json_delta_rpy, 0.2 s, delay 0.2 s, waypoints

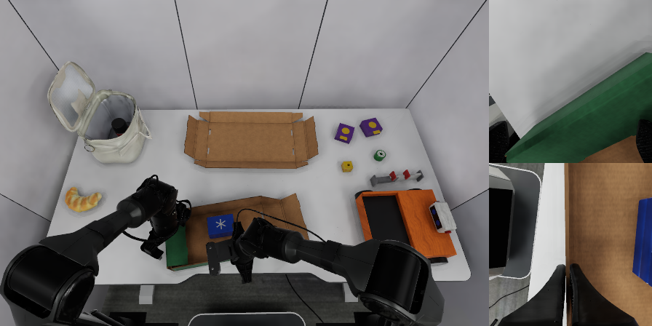R 173 41 51, 3 24 -97, 98 17 7, 3. L 218 216 67, -16 9 -98, 87 -46 -18, 98. Camera 10 19 856, 49 -1 -87, -1 -100 0

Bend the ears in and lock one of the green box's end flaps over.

{"right": {"position": {"x": -14.5, "y": -16.1, "z": -22.2}, "rotation": {"roll": -4.3, "pitch": 2.6, "yaw": -1.1}, "grip": 0.00}, "left": {"position": {"x": -3.9, "y": 10.0, "z": -10.0}, "rotation": {"roll": -3.6, "pitch": -3.7, "yaw": -19.4}, "grip": 1.00}}
